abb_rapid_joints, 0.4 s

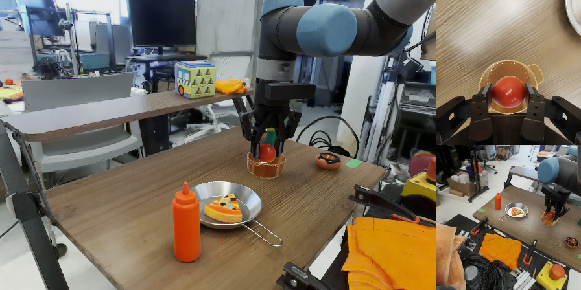R joints -206 -61 110 -139 -90 -175, 567 -127 54, 0 0 -100, 51 86 0, 43. Camera 245 400 302, 62 -70 -37, -74 -67 4
MoveAbsJ [-205.9,-60.5,109.7,-139.1,-90.1,-175.0], vmax, fine, tool0;
g_MoveTo 42.8;

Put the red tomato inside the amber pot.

g_MoveTo 55.7;
